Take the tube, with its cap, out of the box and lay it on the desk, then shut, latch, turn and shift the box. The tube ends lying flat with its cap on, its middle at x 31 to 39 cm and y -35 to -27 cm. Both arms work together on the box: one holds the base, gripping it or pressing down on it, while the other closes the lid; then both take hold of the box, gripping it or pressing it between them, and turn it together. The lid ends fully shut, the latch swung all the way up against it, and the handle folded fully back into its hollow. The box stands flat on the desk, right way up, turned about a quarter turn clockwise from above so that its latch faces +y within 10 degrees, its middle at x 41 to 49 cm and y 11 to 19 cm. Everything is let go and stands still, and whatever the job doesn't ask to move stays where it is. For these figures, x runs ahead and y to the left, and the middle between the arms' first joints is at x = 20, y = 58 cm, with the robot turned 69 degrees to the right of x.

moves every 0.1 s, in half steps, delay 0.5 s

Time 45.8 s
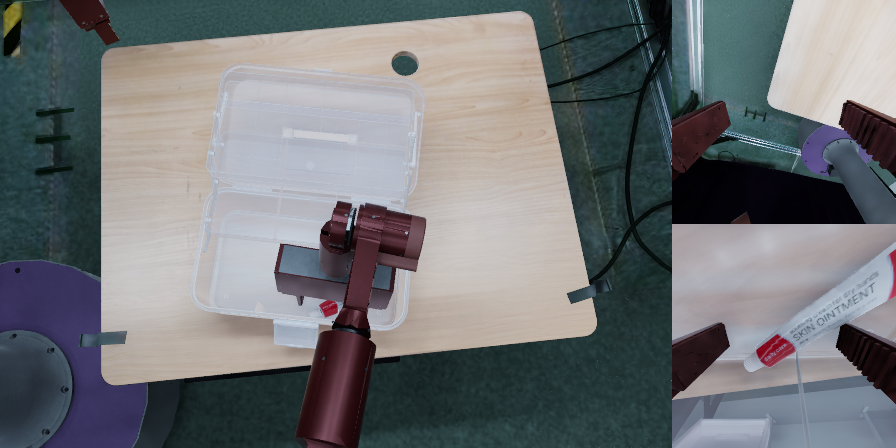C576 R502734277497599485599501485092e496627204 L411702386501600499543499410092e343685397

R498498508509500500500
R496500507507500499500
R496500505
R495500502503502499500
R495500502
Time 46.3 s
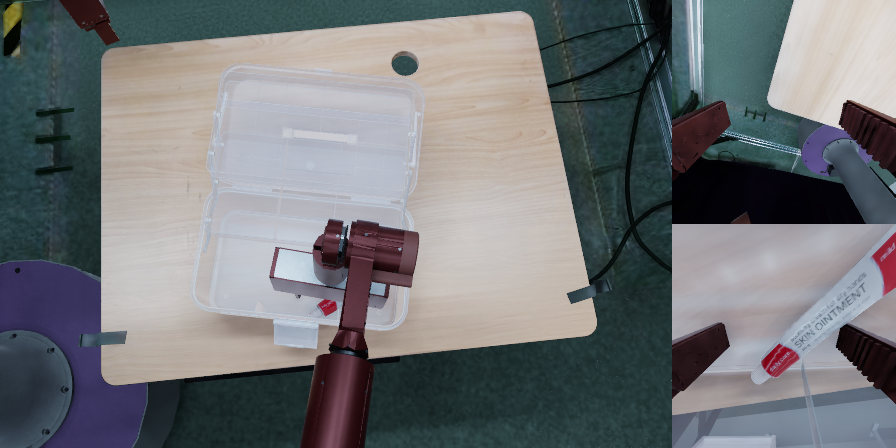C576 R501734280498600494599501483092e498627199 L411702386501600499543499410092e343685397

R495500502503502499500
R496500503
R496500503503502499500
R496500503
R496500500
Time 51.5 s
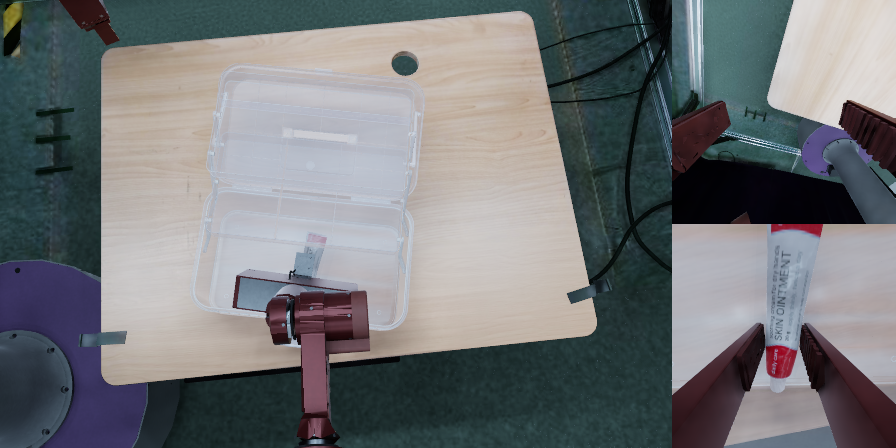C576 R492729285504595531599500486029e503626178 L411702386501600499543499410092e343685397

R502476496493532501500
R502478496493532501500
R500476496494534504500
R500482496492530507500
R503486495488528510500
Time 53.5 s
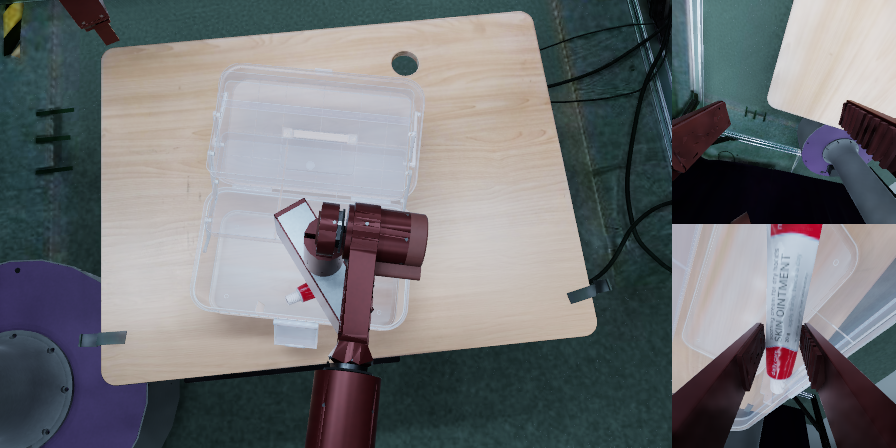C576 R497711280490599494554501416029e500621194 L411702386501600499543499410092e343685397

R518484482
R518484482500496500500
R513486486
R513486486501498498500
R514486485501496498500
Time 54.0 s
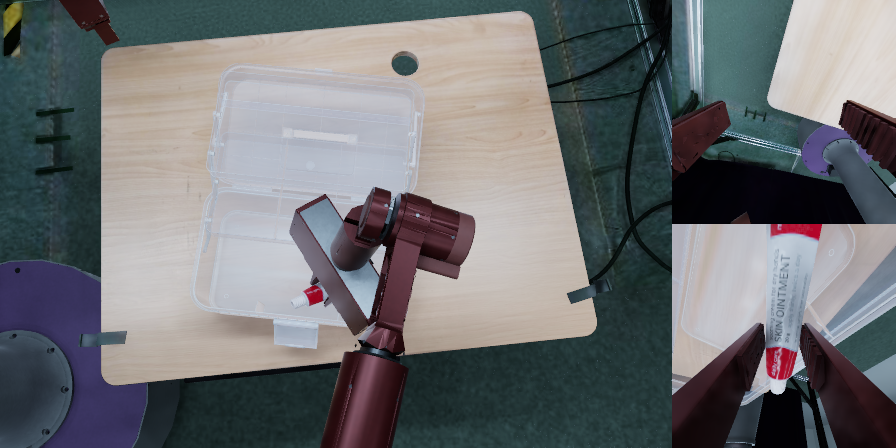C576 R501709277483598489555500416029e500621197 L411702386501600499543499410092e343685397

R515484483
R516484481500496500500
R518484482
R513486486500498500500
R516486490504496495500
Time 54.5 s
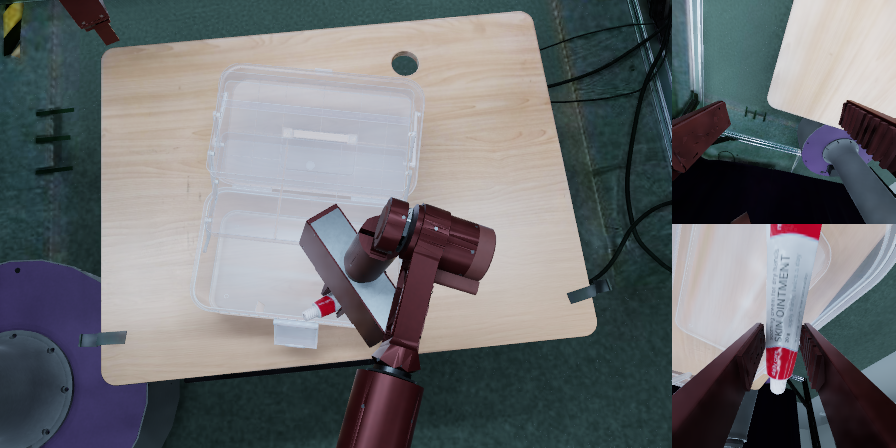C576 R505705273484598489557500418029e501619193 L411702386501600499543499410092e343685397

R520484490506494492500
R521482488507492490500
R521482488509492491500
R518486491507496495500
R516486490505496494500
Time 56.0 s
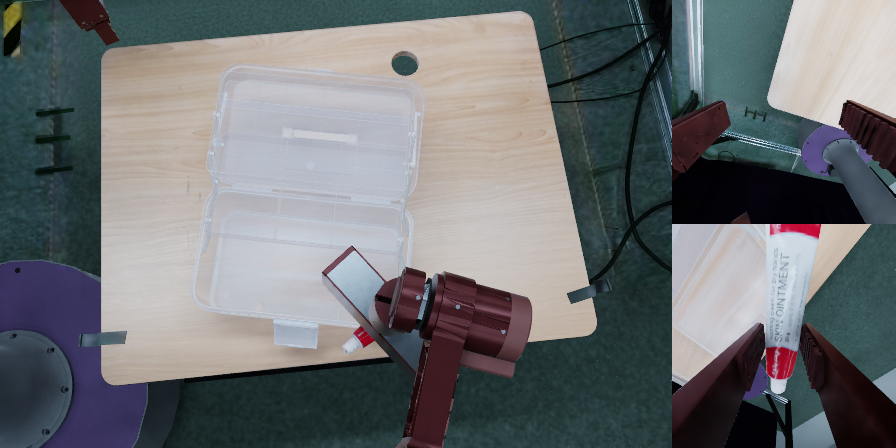C576 R518692264500600502569502428028e504610173 L411702386501600499543499410092e343685397

hold
hold
hold
R505504509501500498500e500502504
R521518530506502496500e501508516
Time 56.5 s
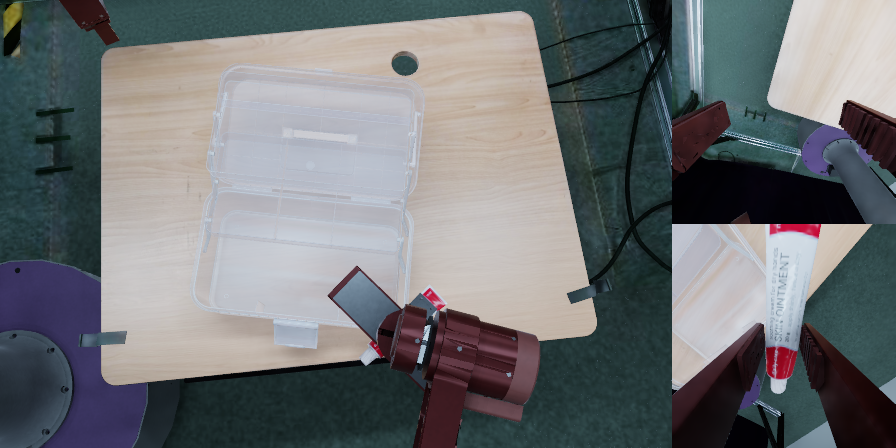C576 R522689261506600508572501430028e504608167 L411702386501600499543499410092e343685397

R545534558513506495500e502518528
R565548581519508494500e501528543
R581558593523510489500e499534551
R596566600525510486500e496540558
R605570598526510484500e492546565
R609572591526510479500e489548568
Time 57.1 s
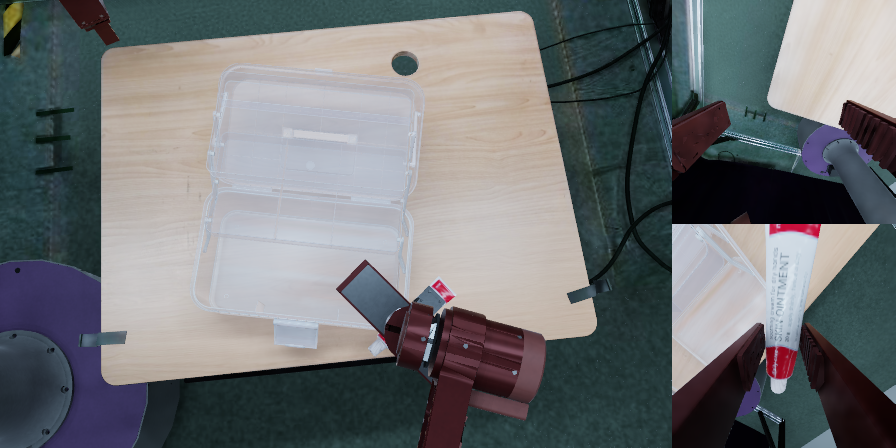C576 R528692268509599513570503429028e504610170 L411702386501600499543499410092e343685397

R608570580523510476500e484550568
R601562567519508474500e480550568
R589552555517506475500e478546563
R575544541514506476500e478540554
R559534529511504478500e479534543
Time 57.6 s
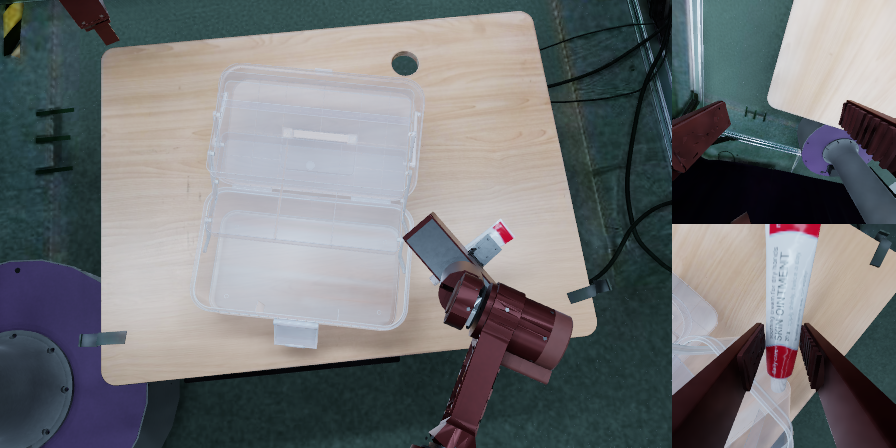C576 R555709293525591534564511424028e502620185 L411702386501600499543499410092e343685397

R542522518507502486500e484526532
R524514510504500491500e490514520
R507506504e496506507
hold
hold
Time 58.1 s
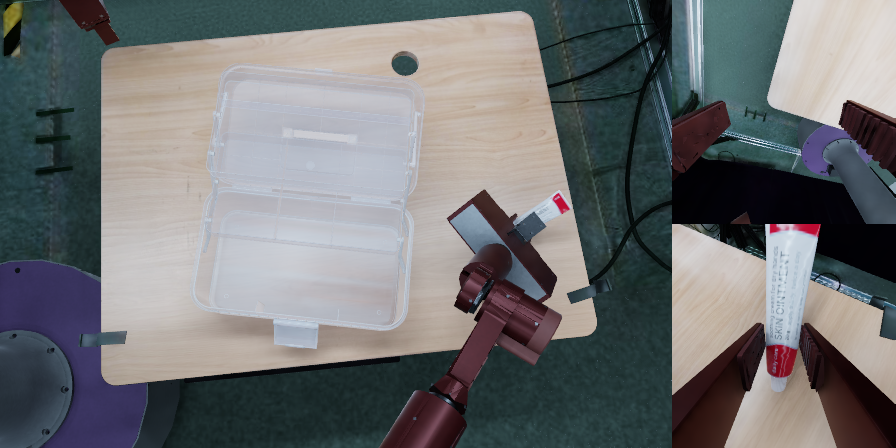C576 R578721306547576544562508422028e498630199 L411702386501600499543499410092e343685397

hold
hold
R500506500500500500509
R500514500
R500516500
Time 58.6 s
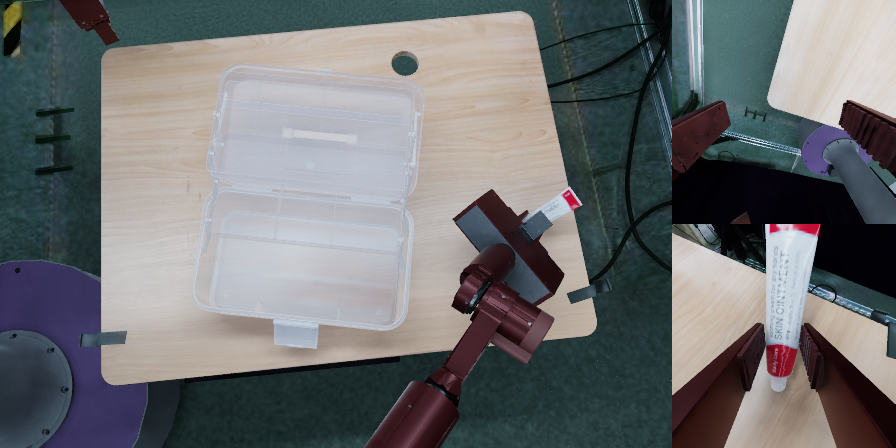C576 R581723307550573546562506422028e496633202 L411702386501600499543499410092e343685397

R500512500
R500510500
R500510500
R499510502
R500510500
R498508499
R500506500
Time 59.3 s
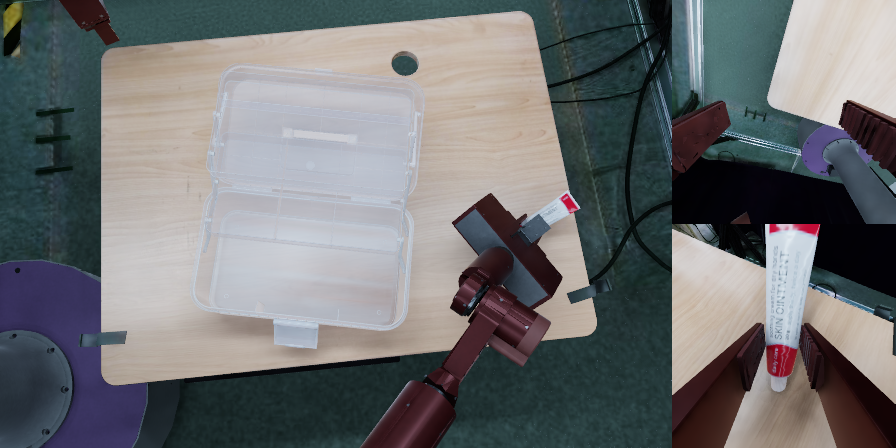C576 R581727307550574545562505422028e495635203 L411702386501600499543499410092e343685397

R500506500
R500506500
R500504500
R499504502
R500504500
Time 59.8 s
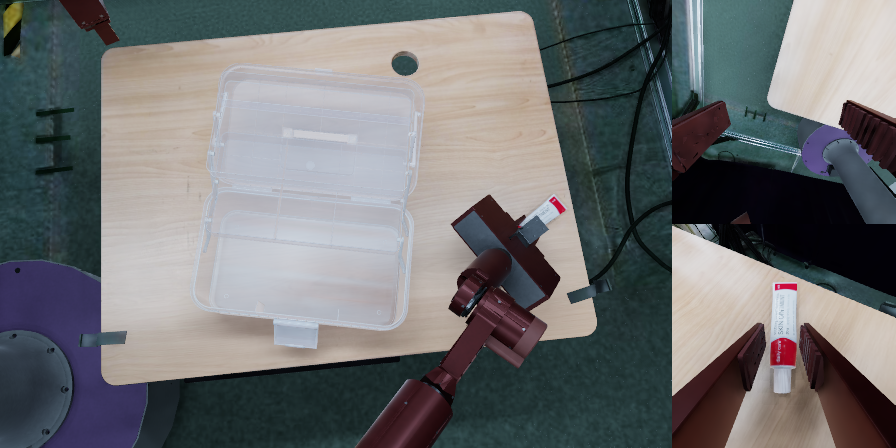C576 R581729307550573545562505422028e494636204 L411702386501600499543499410092e343685397

R500506500
R500506500
R500504500
R500504500
R500504500
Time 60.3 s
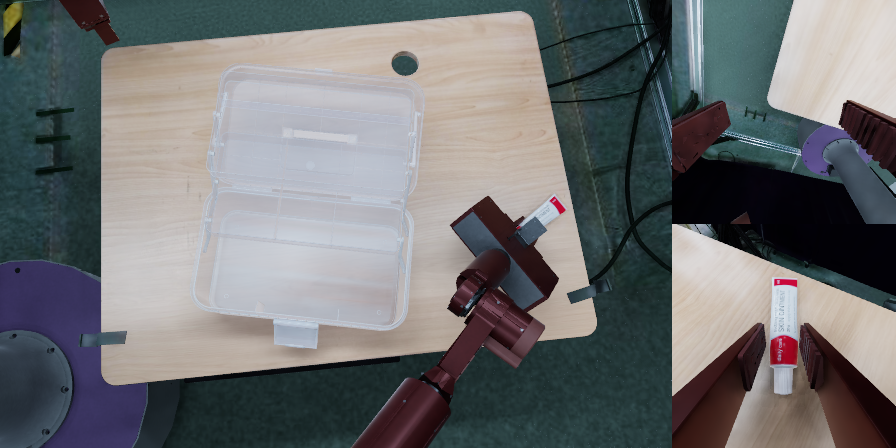C576 R581730307550574545562505422028e494637205 L411702386501600499543499410092e343685397

R500506500
R500506500
hold
hold
hold
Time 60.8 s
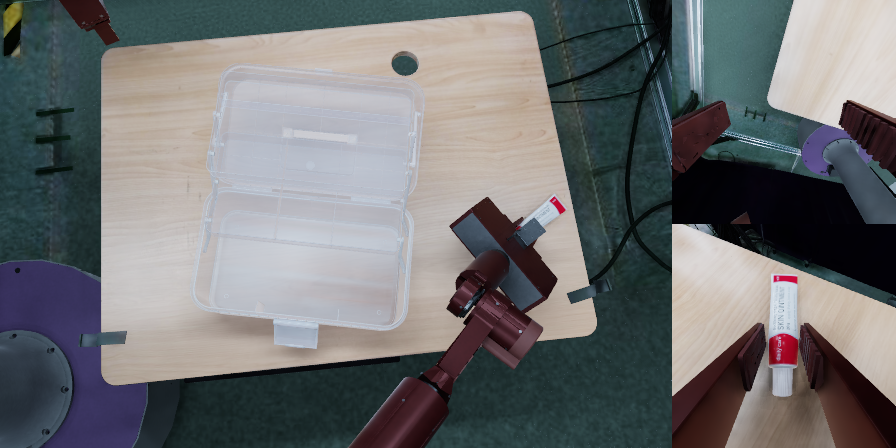C576 R581731307550574545562505422028e493638205 L411702386501600499543499410092e343685397

hold
hold
R500500500500500500521
R500500500500500500521
R500500500500500500507
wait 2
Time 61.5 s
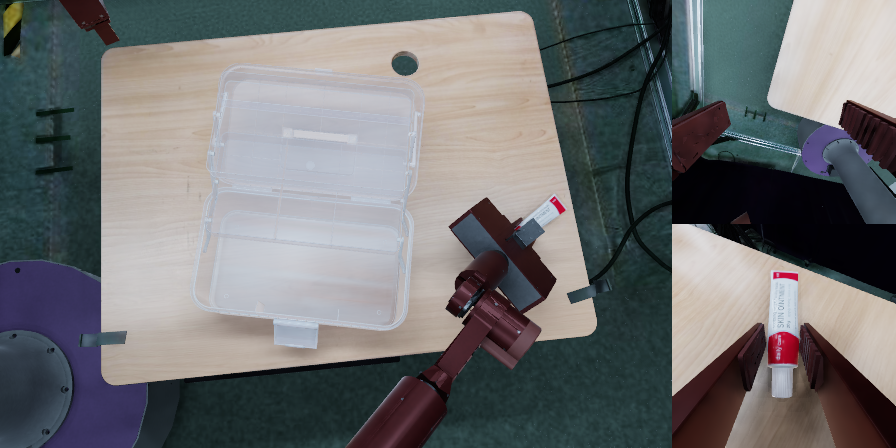C576 R581732307550574545562505422028e493638205 L411702386501600499543499410092e343685397

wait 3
R497488496
R494478495
R495472493
R494472490
R493472492
R495472493
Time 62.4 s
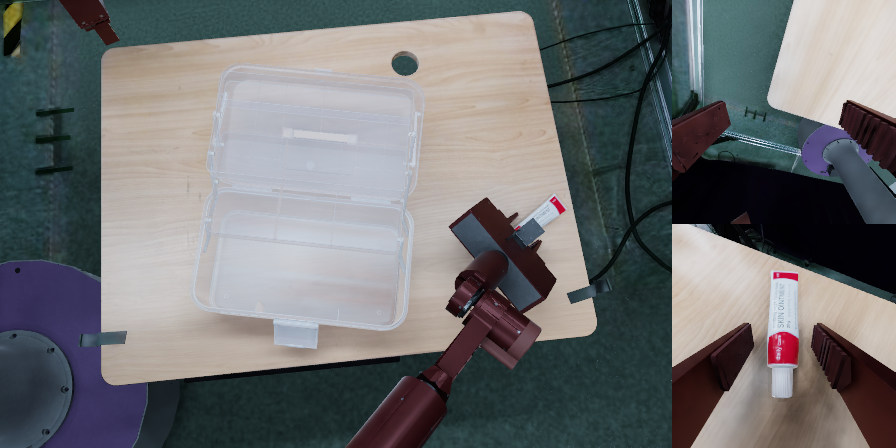C576 R580732308550574546562507422049e494637204 L411702386501600499543499410092e343685397

R495474493
R495476493
R498486495
R501496498
hold
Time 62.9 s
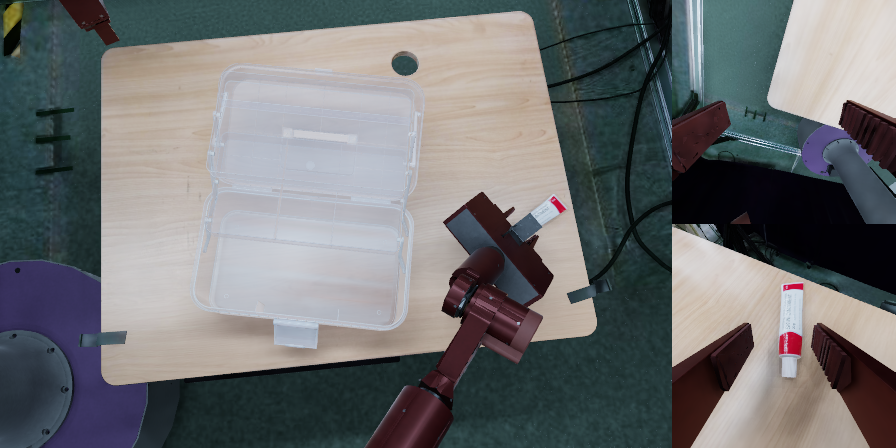C576 R578724307550573547563507422049e497633199 L411702386501600499543499410092e343685397

hold
R503498499e501500498
R511494496503498495500e502500492
R519490494507496490500e505502480
R527486491510494485500e507504472
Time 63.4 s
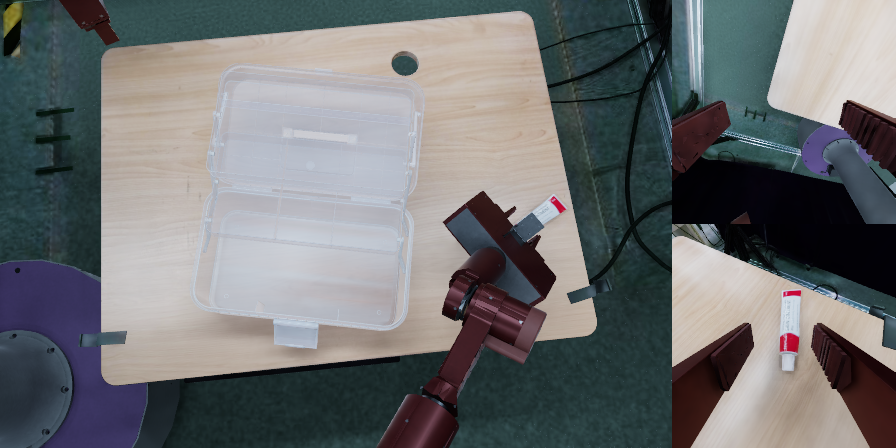C576 R577721306550573547563507422049e499630196 L411702386501600499543499410092e343685397

R531482486511490481500e507506463
R528478483513486478500e509506453
R520474481516484477500e509506446
R508472479519480476500e509506442
R494470477519474476500e507504436
R475472474519470476500e505504431
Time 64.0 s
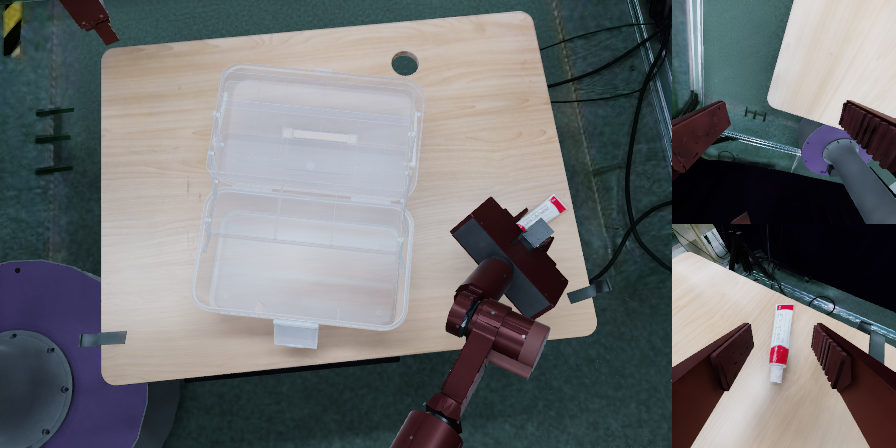C576 R583717304555564554567505426049e500630190 L411702386501600499543499410092e343685397

R457472470520468481500e501506429
R434476466520464483500e499504426
R417480461518460482500e496502427
R401484452519460489500e493500428
R385490444515458492500e491498427
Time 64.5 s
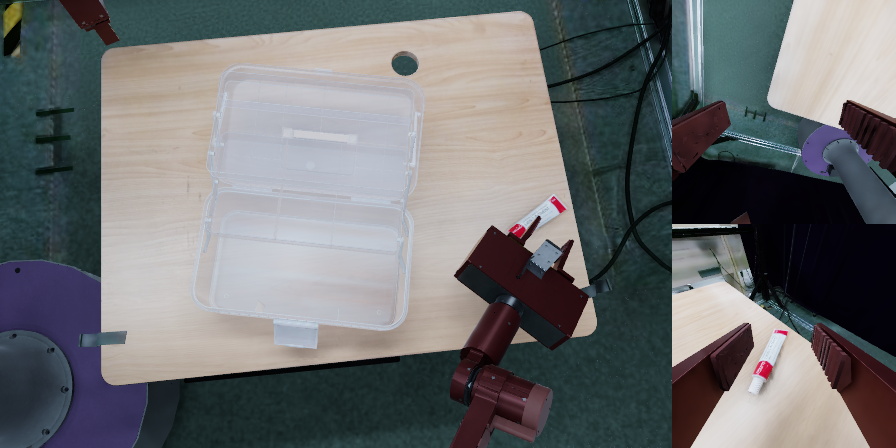C576 R583709300553540575582499442049e502631175 L411702386501600499543499410092e343685397

R377492437513458495500e490496430
R373494431512458499500e488496434
R373494427511460501500e487494440
R378496427509462504500e486494446
R389496427508466506500e485496453
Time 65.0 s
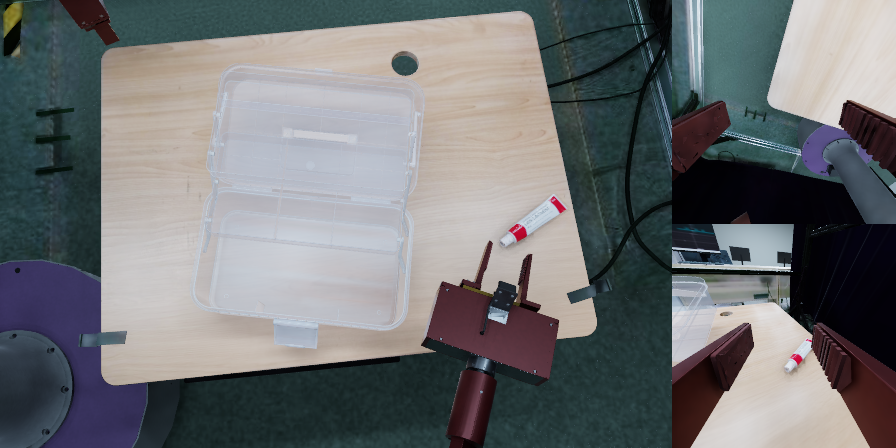C576 R559703289525519595597495475049e501631157 L411702386501600499543499410092e343685397

R404496433506472505500e486496460
R423496444505478504500e489494468
R444498459503484504500e493496479
R468500475501490503500e495498487
R487500489e498500495
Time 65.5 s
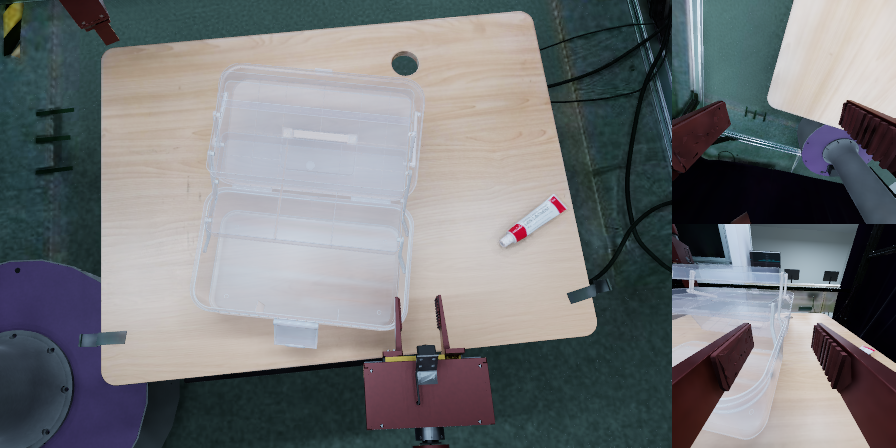C576 R526701271489509599599497511049e498630142 L411702386501600499543499410092e343685397

R499500497
hold
hold
hold
L504502500499498497500e498500499
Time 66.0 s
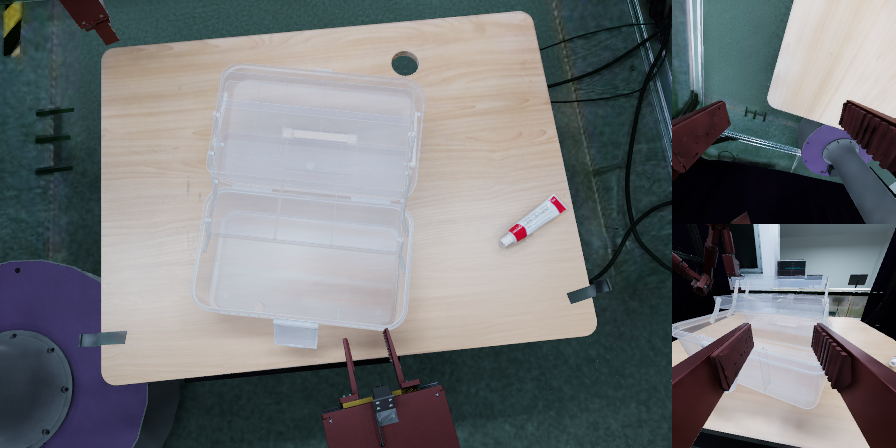C576 R513701262476507597597499524049e496629136 L411702386501600499543499410092e342685397

L518510500498492495500e495504497
L534520499496486489500e487508494
L549528500494480481500e478512489
L559532502494474477500e471516486
L568536507494470472500e468516484
L576536513493466470500e462518482
L578536523492464467500e461518479
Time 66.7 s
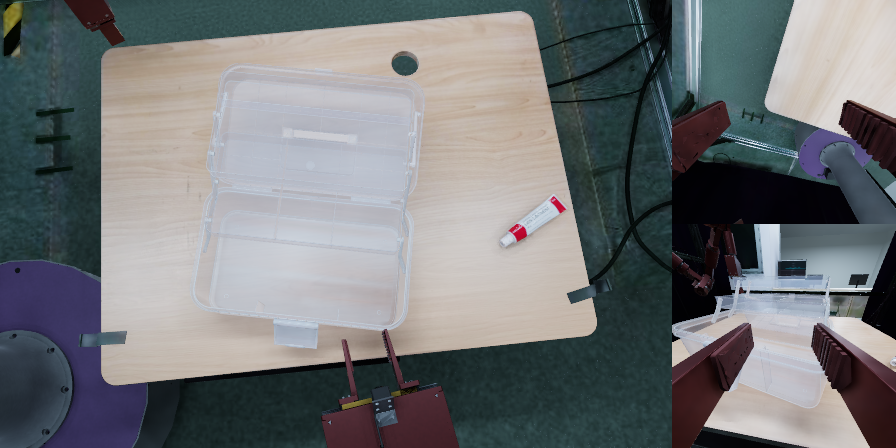C576 R513701262476507597597499524049e496629136 L415704386506600498547496412092e341686396

L576532531493466465500e457518479
L571528537494466466500e457516479
L567522542495468464500e458514477
L558518542497470465500e456514476
L546514543496474467500e457510479
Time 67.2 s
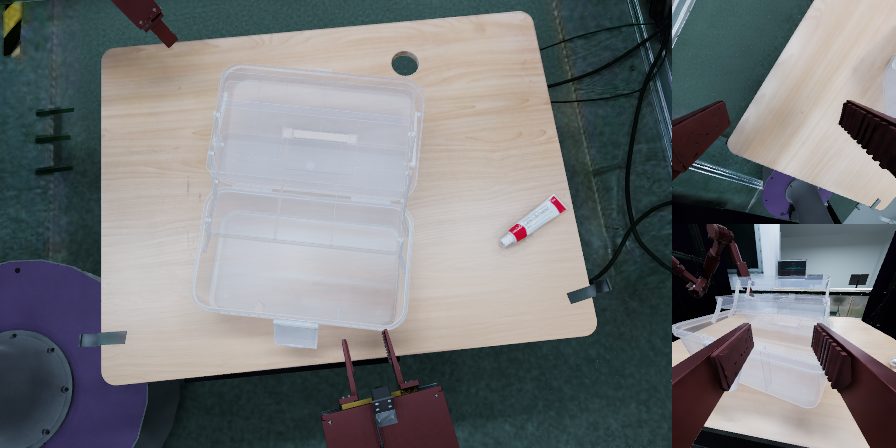C576 R513701262476507597597499524049e496629136 L434712389533594497567474430092e333690392

L539508539497478470500e460508481
L530504535498480472500e465506481
L523502529499486475500e468506484
L515502523500490482500e473504487
L507500517500492487500e482502491
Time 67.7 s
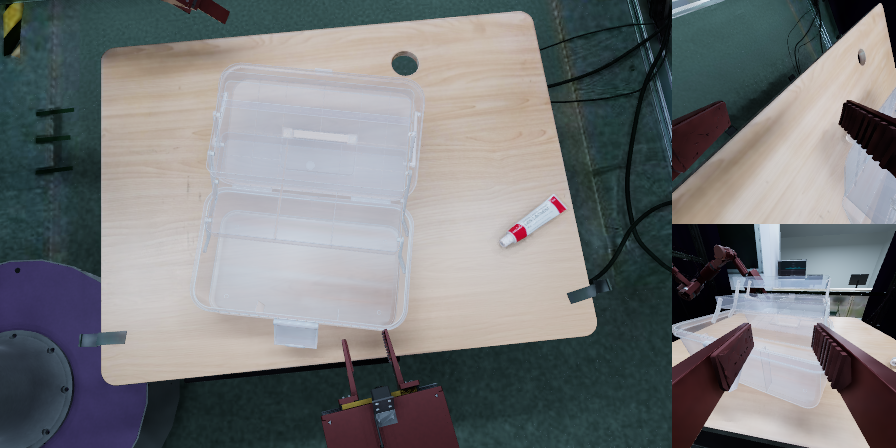C576 R513701262476507597597499524049e496629136 L452717400562578506571447452092e322693387

L505500509500496491500e487502494
Le495500497
hold
hold
hold
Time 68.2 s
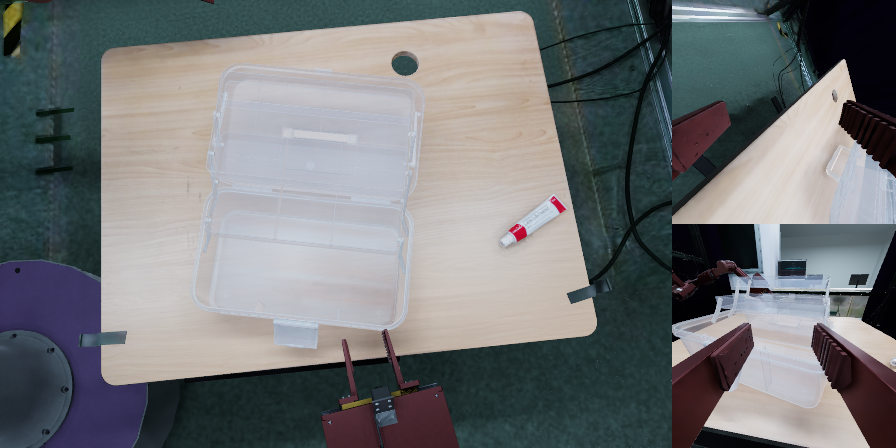C576 R513701262476507597597499524049e496629136 L458716407576564514564433462092e314695383

hold
Le498500499
L504498500500498496500e494502495
L511498501499496488500e486504487
L513498500500494482500e479506479
L513496497500494478500e473508473
L510496489499494475500e468508469
L510494480498496472500e466506465
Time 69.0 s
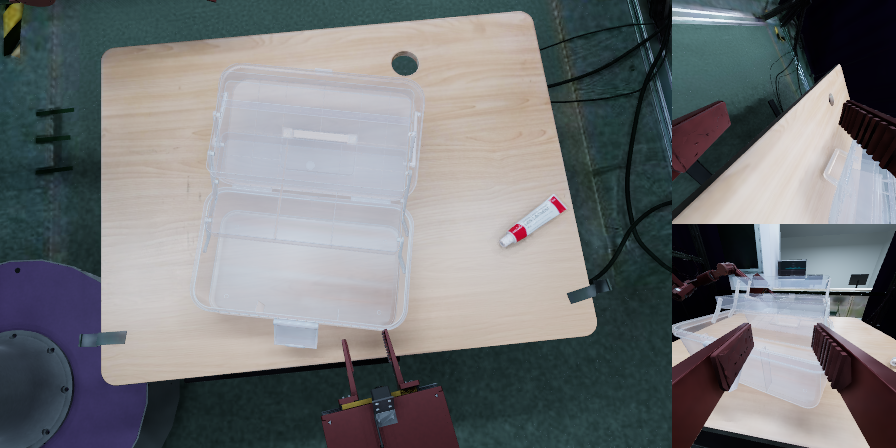C576 R513701262476507597597499524049e496629136 L458716408577562515562431463092e312695381

L506492470497500470500e463506462
L501490458497504470500e459504460
L494490444497508470500e459502457
L488490429494512471500e459502457
L482492418495514473500e459498457
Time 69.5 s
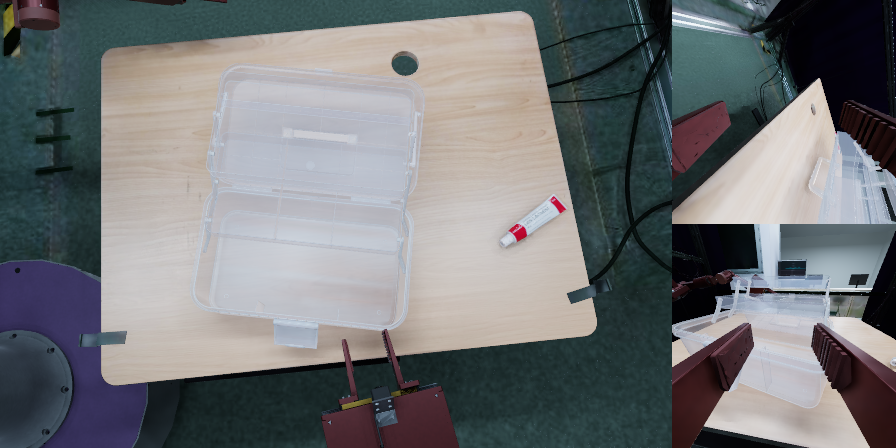C576 R513701262476507597597499524049e496629136 L462714407588543519547418467092e306697375

L476492413494518475500e461496461
L472496408494520479500e462496464
L470498412491520482500e468496464
L470498416492520485500e474496467
L473502429496516489500e477494475
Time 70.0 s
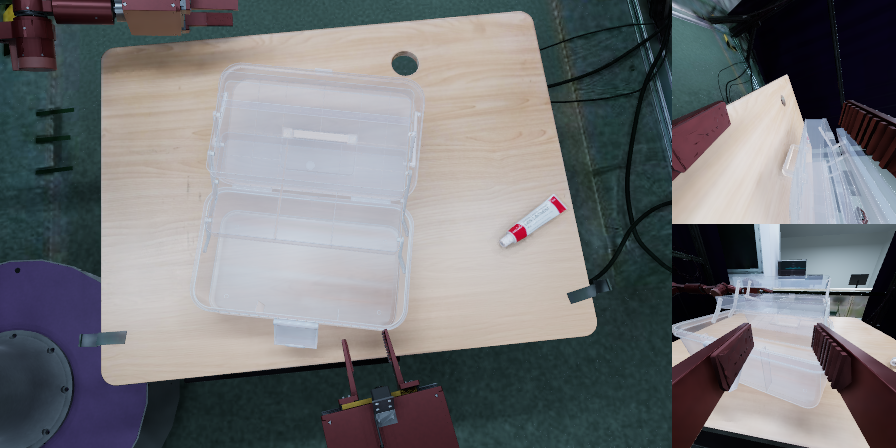C576 R513701262476507597597499524049e496629136 L460710391598517511519407469092e296697365

L477502447495512493500e482496482
L486500469495508496500e490498488
L495502488e495500496
hold
hold
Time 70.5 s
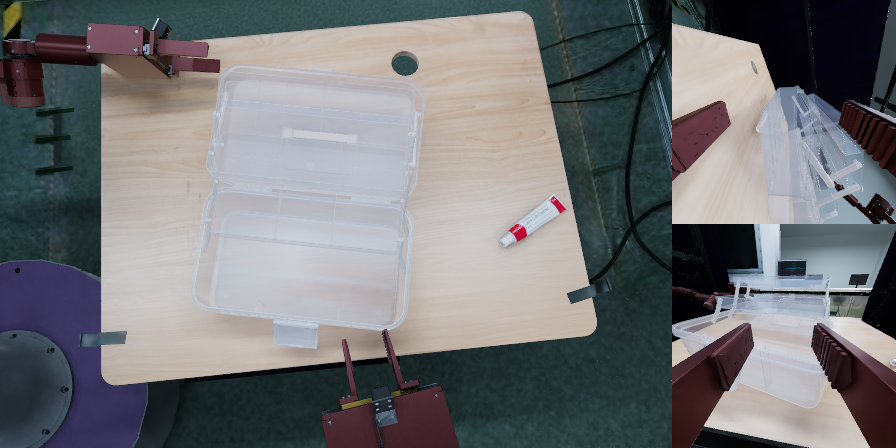C576 R513701262476507597597499524049e496629136 L453709369600501493499404473092e288697357

hold
hold
R497506510500500500460 L512500499
R496514518500500500460 L521500497
R495518520500500500472 L525500499
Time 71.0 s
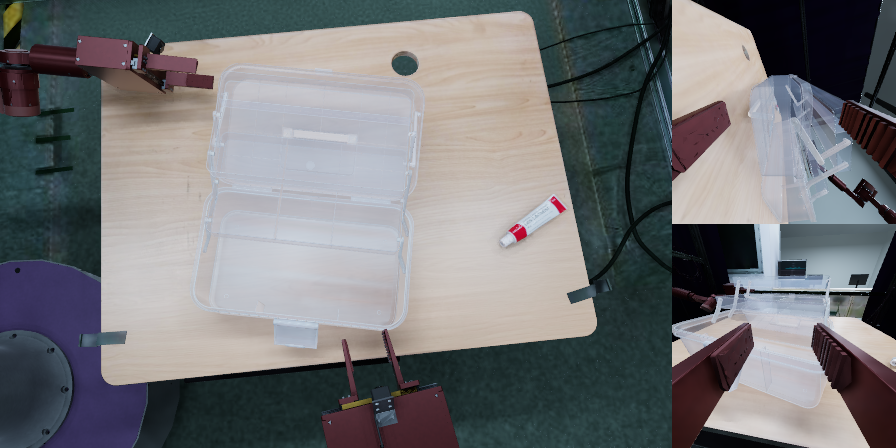C576 R513701262476507597597499524049e496630136 L451709365599499489496403475092e287696355

R497510512500500500486 L515500501
R498508508 L513500500
R500510509 L519502498
R500510509 L521500499
R500508509 L518500500
R500508504 L516500499
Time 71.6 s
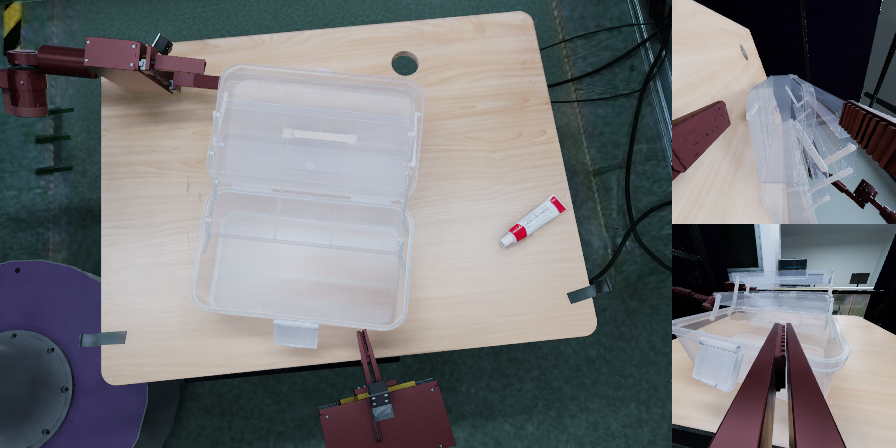C576 R512704264476507597597500525000e496632138 L455709364599498489496403475092e290698356

R501506503 L514500498
R502506501 L513500500
R500506500 L513500500
R500506500 L512500499
R500504500 L510500498
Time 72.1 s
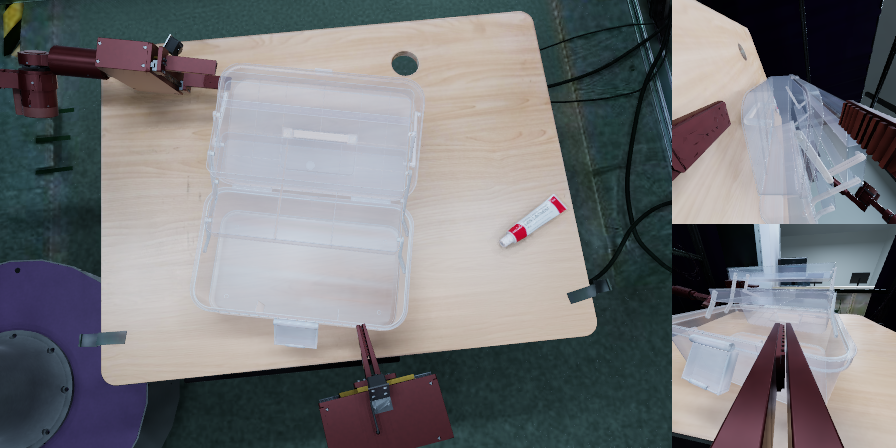C576 R512706266476507597597500524000e496633140 L459709364599499489496403474092e294699356

L507500499
R500504500 L506500501
L506500501
L507500499
R500502500 L507500499
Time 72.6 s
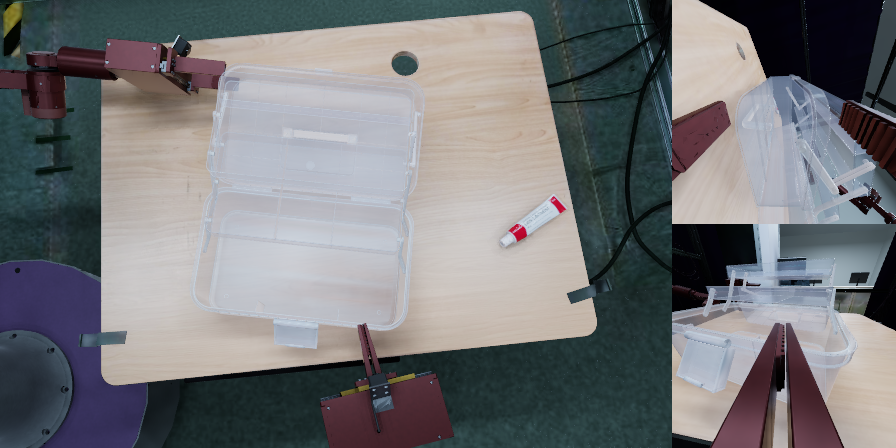C576 R513707266476507597597500524000e496634141 L462709364599498489496403474092e297700356

R500504500 L506500501
L506500501
R500502500 L504500500
R500502500 L504500500
R500504500 L504500500
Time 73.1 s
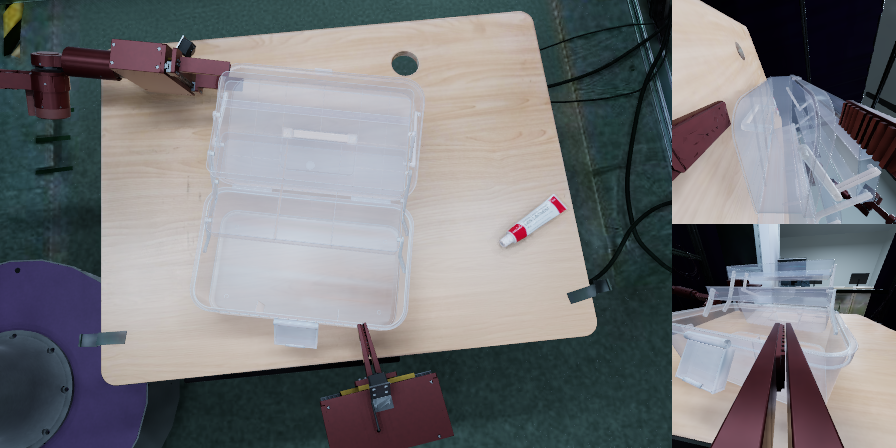C576 R513707266476507597597500524000e496635141 L464709364599498489496403474092e298700357

L505500498
L505500498
R500504500 L506500501
R500504500 L506500501
R500504500 L504500500
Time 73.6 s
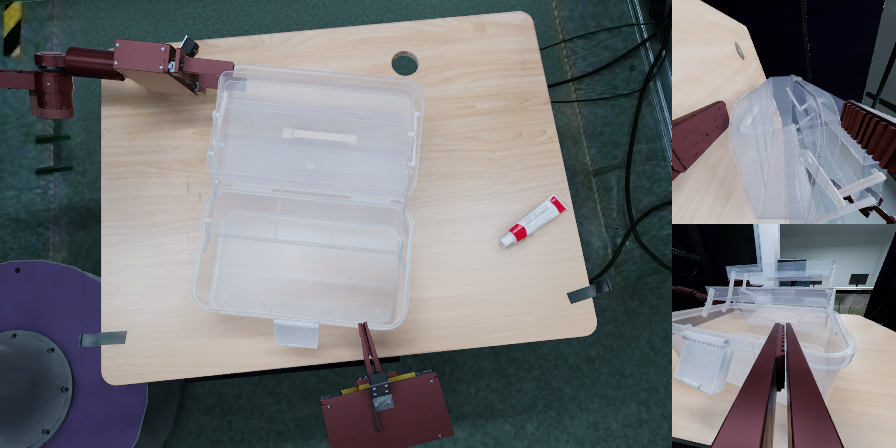C576 R513707266476506597597499524000e496635141 L465709364599498489496403474092e300701357

hold
hold
hold
hold
hold
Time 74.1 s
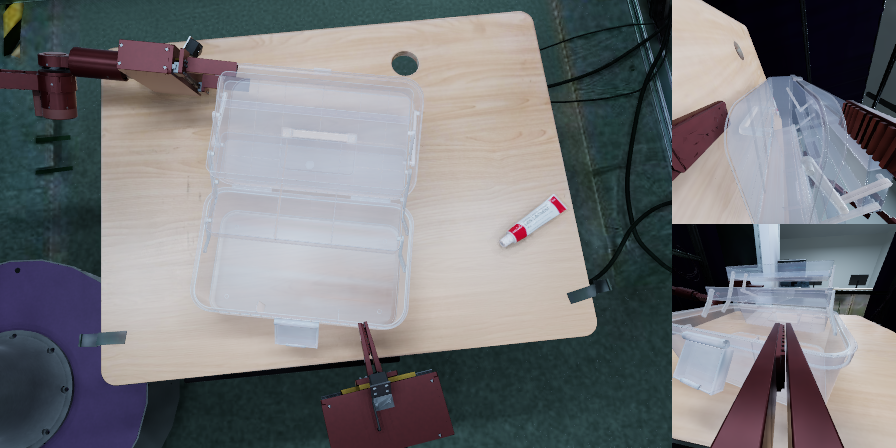C576 R513707266476506597597499524000e496635141 L467710364599498489496403474092e301701356

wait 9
L500488500507498495500
L498476499515498487500
L495472497518498486500
L495478497513498491500
L497478496512498488500
L496474494516498486500
R498504499 L495472493516498486500
L495480496512498490500
L496480494511498492500
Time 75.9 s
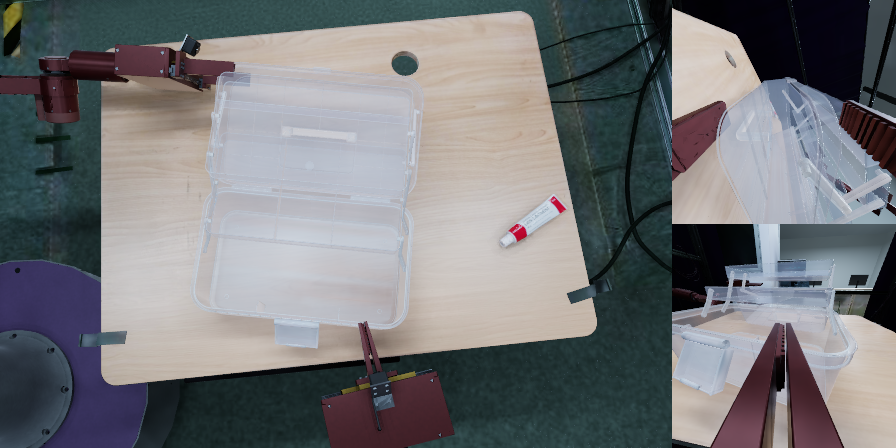C576 R513707266476506597597499524000e496635142 L466706363599493490490407464092e302703351

L498474490516498490500
L496472489519498489500
L497478492513498491500
L498480490512498493500
L497476487517496493500
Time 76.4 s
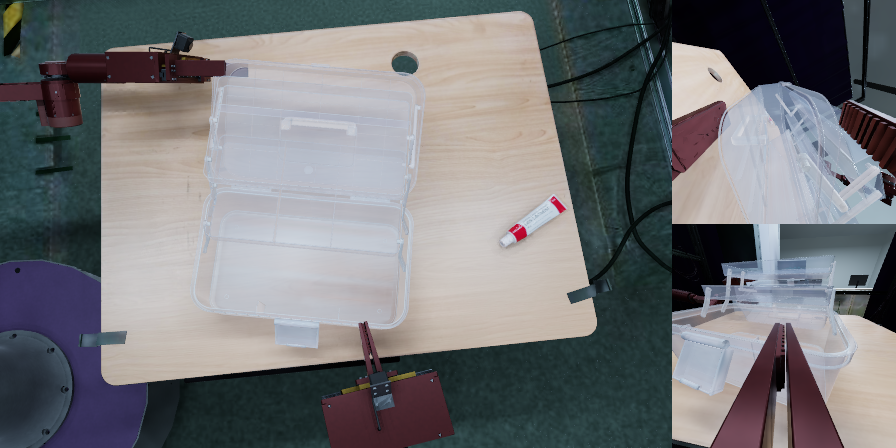C576 R513707266476506597597499524000e496635142 L465700362598483491481414452092e303704344

L497474487517496493500
L499476488516496495500
L498476486517496493500
L497476483518496491500
L497476483517496493500
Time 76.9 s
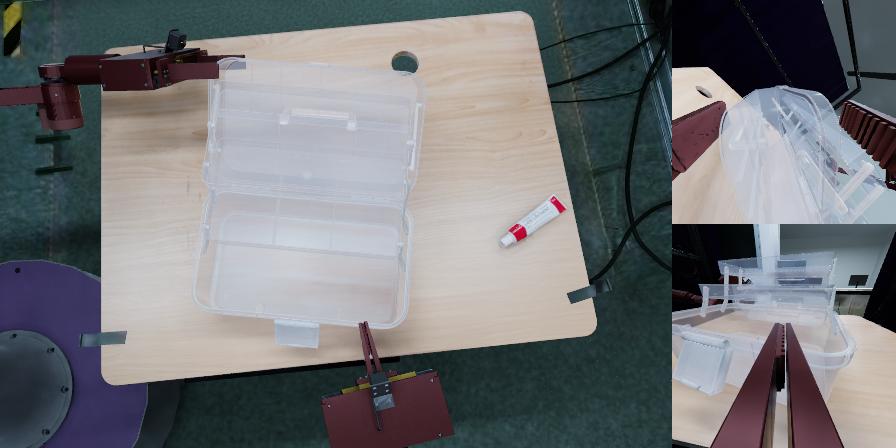C576 R513707266476506597597499524000e496635142 L465693360597477490475425439092e304704339

L499476484516496495500
L497478483517498493500
L498480481518498491500
L498478481518498491500
L497480483515496492500
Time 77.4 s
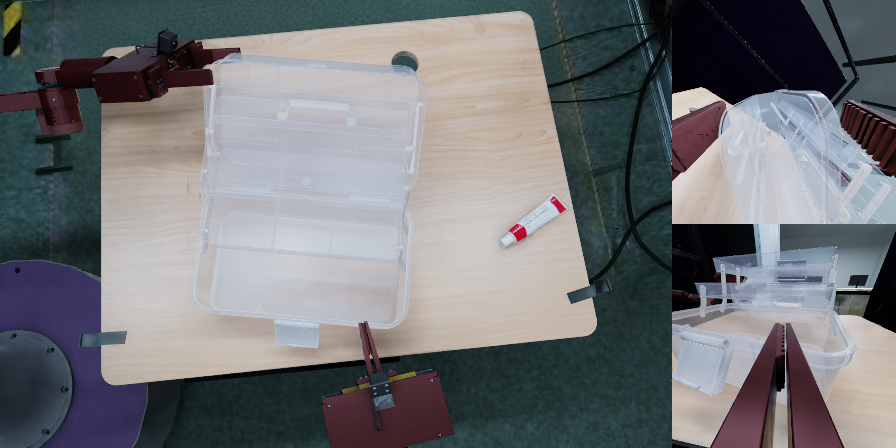C576 R513707266476506597597499524000e496635142 L464687356595472490474437427092e305704334

L498482481517498493500
L498480477517498493500
L498480477517498493500
L497482479515498492500
L497484479517498493500
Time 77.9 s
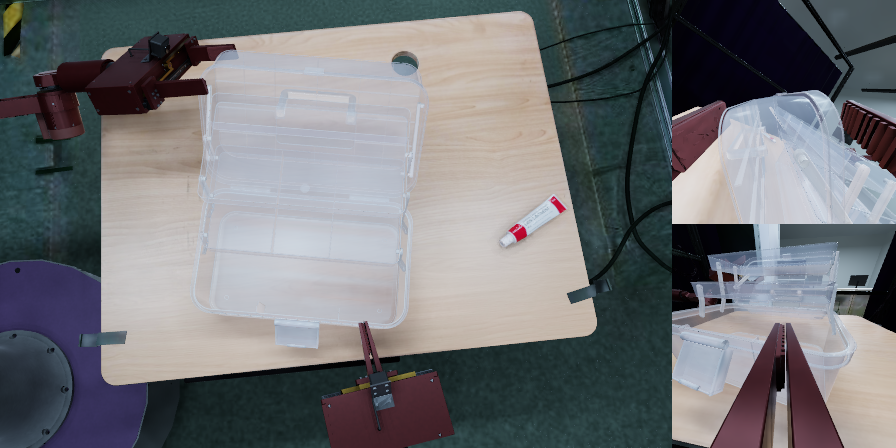C576 R513707266476506597597499524000e496635142 L463681352593467487472452417092e306704331

L496484476518500495500e496500509
L496484476518500495500e495500515
L496486476518500495500
L496486476518500495500
L496488476518502495500
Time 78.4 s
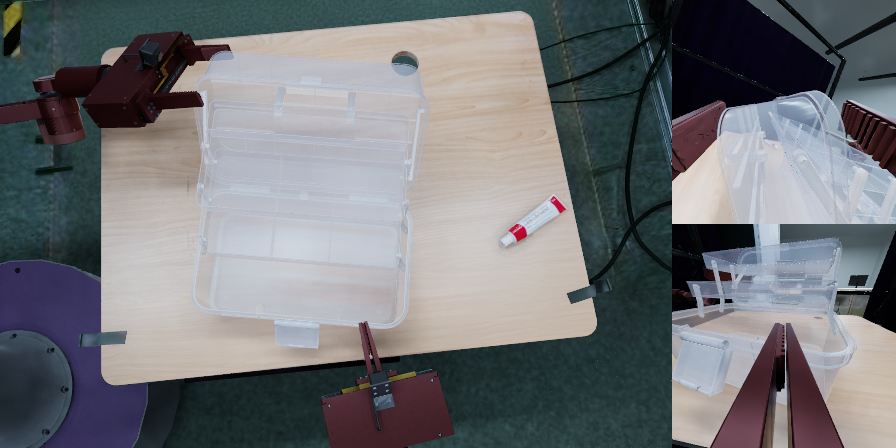C576 R513707266476506597597499524000e496635142 L463677346591463484471469410092e307704328

L497488474519502498500
L495488473519502498500
L496492485512500499500
L496494485512500499500
L496494476516502499500
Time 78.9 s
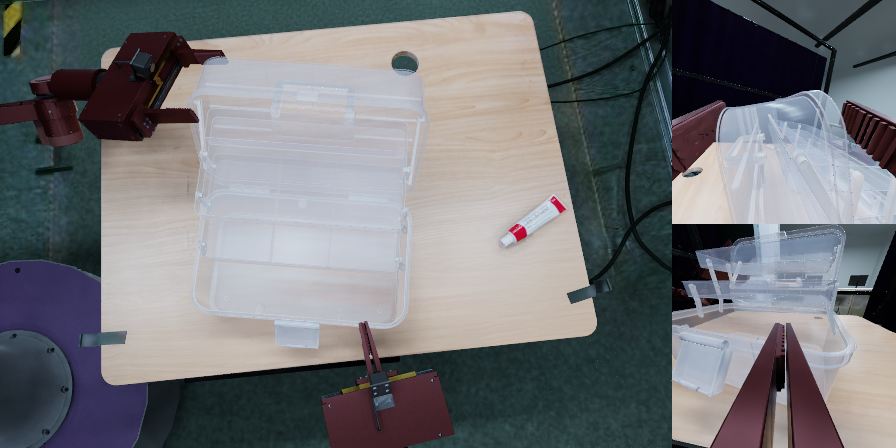C576 R513707267476506597597499524000e496635142 L462672340590462477470485406092e306704329

L496492471519502498500
L495492473519500498500
L497496483512500499500
L497498483512502499500
L496496476516502499500
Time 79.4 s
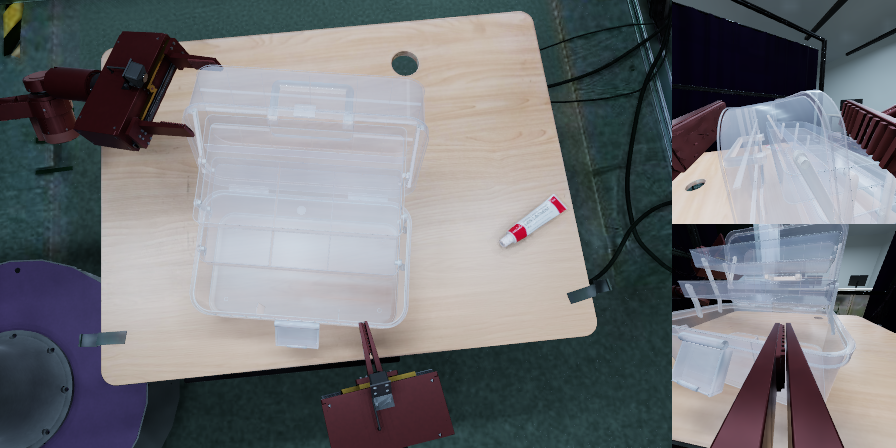C576 R513707267476506597597499524000e496635142 L461670334589464471469499405092e305704332

L496494471519500498500
L496496471519500498500
L497498483512502499500
L497500483512502499500
L496500476517500497500
